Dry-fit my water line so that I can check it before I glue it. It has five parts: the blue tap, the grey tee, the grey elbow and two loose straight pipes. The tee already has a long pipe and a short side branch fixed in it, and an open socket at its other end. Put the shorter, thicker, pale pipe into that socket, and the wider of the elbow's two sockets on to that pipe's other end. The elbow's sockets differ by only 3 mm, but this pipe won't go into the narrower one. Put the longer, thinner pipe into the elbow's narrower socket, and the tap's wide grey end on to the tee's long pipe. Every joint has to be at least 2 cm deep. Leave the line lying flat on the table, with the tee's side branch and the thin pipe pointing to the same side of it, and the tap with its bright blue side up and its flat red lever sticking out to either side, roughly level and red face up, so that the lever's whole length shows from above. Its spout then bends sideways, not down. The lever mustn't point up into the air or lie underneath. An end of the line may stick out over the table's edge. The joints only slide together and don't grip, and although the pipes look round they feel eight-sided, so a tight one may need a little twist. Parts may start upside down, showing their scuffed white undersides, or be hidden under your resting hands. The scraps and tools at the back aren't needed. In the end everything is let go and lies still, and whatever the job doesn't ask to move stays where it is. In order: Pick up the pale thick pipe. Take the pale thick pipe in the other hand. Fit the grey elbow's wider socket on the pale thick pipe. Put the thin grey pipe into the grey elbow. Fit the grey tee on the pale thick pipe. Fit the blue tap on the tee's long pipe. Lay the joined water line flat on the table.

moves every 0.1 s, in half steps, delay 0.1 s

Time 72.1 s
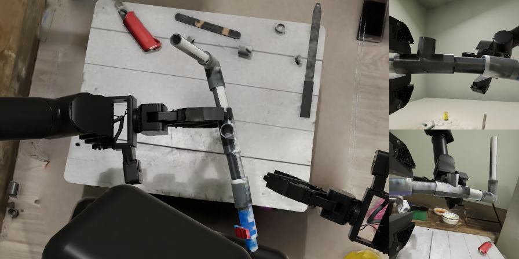C581 R535757271412519544529594519054e592690181 L516756298600492505508600503032e404691279

R538516486515518472500 L471542496491478526490
R536516486514518470500 L466542493489476527490
R534516487512518471500 L465544491487474527490
R530514489510518471500 L466542493487474527490
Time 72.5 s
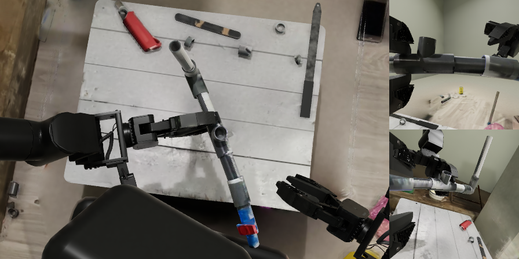C581 R543761269425531558552583523054e592684169 L509766298597514522487599495032e395689274

R530514489510518471500 L465542491485476526490
R529514490510518469500 L466540493485476526490
R527516490508518470500 L466540493483476526490
R527514490508518470500e468492454 L467540491483476524490
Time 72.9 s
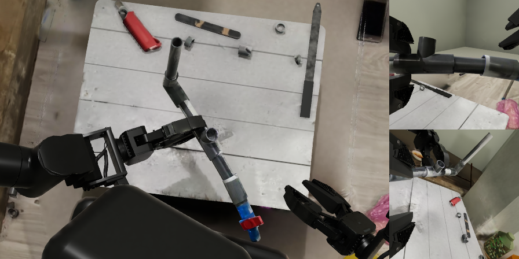C581 R549765267442543569572567520054e588680159 L502775297586536536470593481032e390688270

R529514492508518470500e464494456 L467540491482476522490
R529512492506518472500 L467542491478476523490
R527512492504518472500 L468542492478476523490
R519508494502512481500 L468542494480476521490e501516477
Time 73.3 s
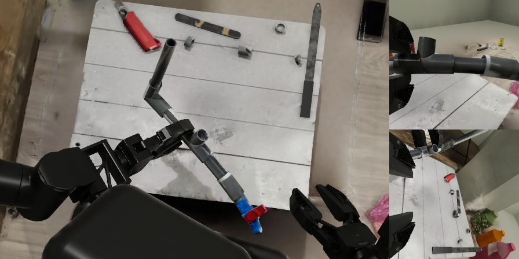C581 R556768266462550578587547512054e583678152 L494784296571555544459583462032e388690267

R511504496502508489500 L471542490477476519490e506520478
R510502500501504494500 L471544490475474518490
L472546492475474518490
L472548492475476516490
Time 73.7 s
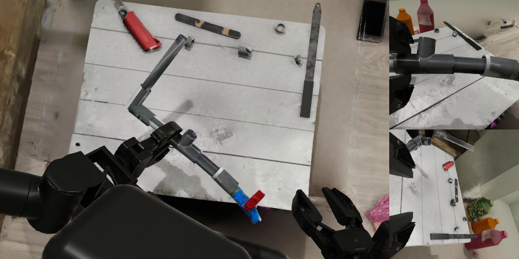C581 R557769265467552579590543509054e581678150 L488792295556570545457570443032e390693264

L472548492475476516490
L468552494475476516490
L468556494472476514490
L466560495472474512490
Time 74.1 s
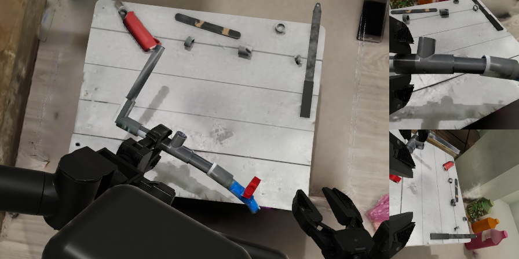C581 R558769265467552579590543509054e581678150 L481805292538585536463550422031e394697263

L467560497472474512490
L468562494473478510490
L473558498477480507490
L483538497487488505490
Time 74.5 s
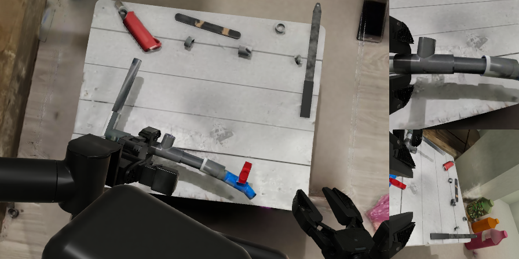C581 R558769265467552579590543509054e581678150 L474817292526593525474531409031e399700262

L492530500493494504490
L497534495492496502490
L495530497492496502490
L495524497488498502490
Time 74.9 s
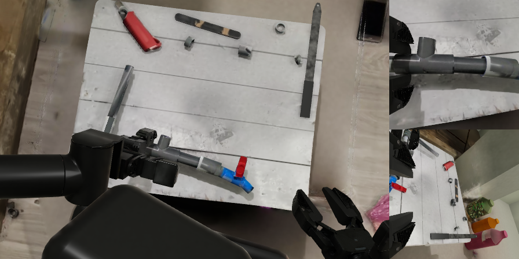C581 R558769265467552579590543509054e581678150 L473823291523595521477526406031e403701262

L500522498486500503490
L501518506488500502490
L501510504494500501490
L500508500488500502490e515504503
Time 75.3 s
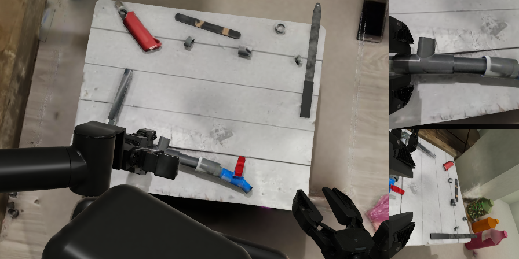C581 R558769265467552579590543509054e581678150 L473826291522597514477519404031e406702263

L502512498480500504490
L503514505480500504490
L502508508489500504490
L501506506491500504490
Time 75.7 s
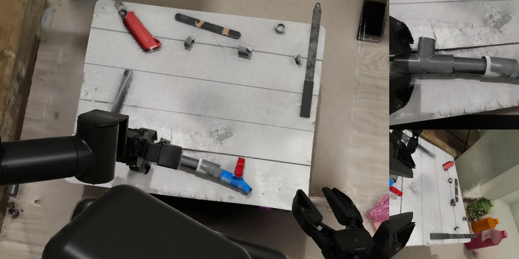C581 R558769265467552579590543509054e581678150 L473828291519598502477507403031e410703265

L499508496486500503490
L498506500492500502490
hold
hold
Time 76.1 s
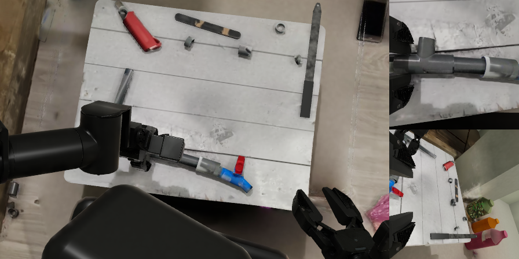C581 R558769265467552579590543509054e581678150 L473829291518598497477501403031e413703267

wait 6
L500500500500500500522
L500500500500500500522
L500500500500500500519
L500500500500500500509
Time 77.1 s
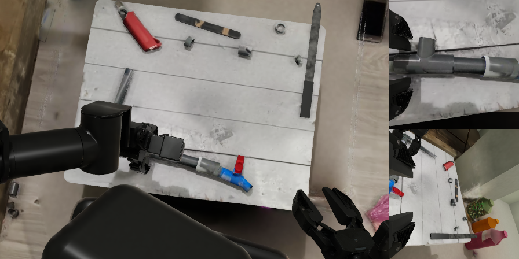C581 R558769265467552579590543509054e581678150 L473830291518598497477501403050e413703267

hold
hold
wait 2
L488466502
L478434503
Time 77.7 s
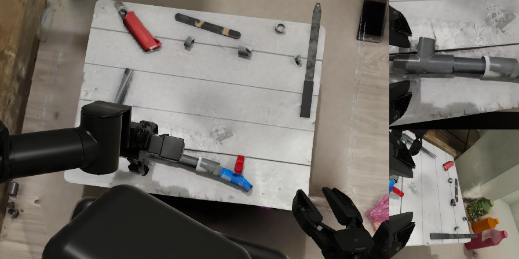C581 R558769265467552579590543509054e581678150 L472827290518598496477500403052e409701267

L457418511
L442418516
L423424520
L415428522
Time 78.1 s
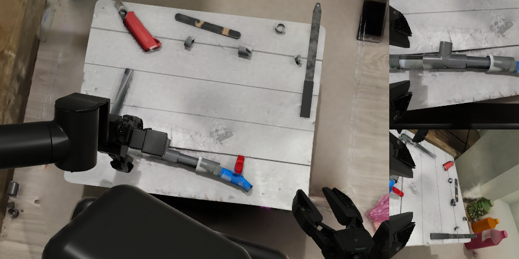C581 R558769265467552579590543509054e581678150 L463813292518598496476500403052e396693269

L406432522
L407436524
L408442521
L410446521
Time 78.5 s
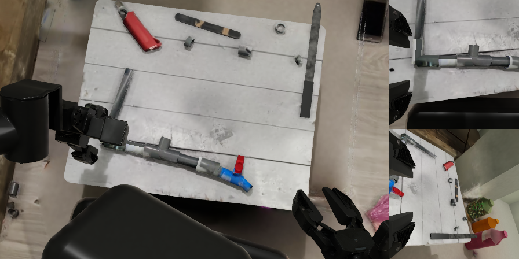C581 R558769265467552579590543509054e581678150 L442799296518598496477500403052e379679267

L436460516
L458470513
L485484505
L495494505
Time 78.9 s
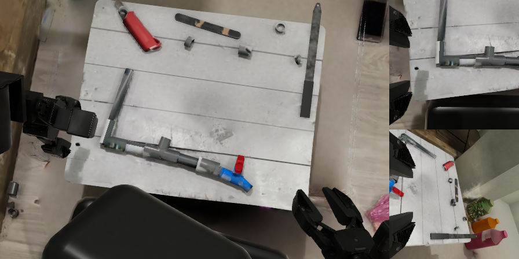C581 R558769265467552579590543509054e581678150 L432793298517598496477501403052e372671265

hold
hold
hold
hold
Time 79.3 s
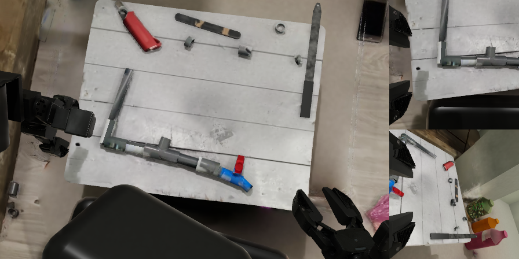C581 R558769265467552579590543509054e581678150 L432793298518598496477501403052e372670265

hold
hold
hold
hold
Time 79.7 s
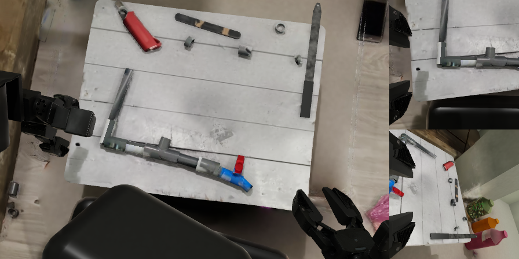C581 R558769265467552579590543509054e581678150 L432793298518598497477501403052e372670265

hold
hold
hold
hold
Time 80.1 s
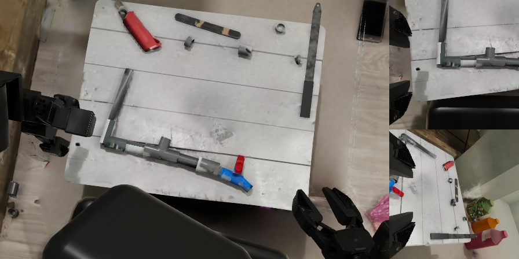C581 R558769265467552579590543509054e581678150 L432793298518598497477501403052e372670265

done
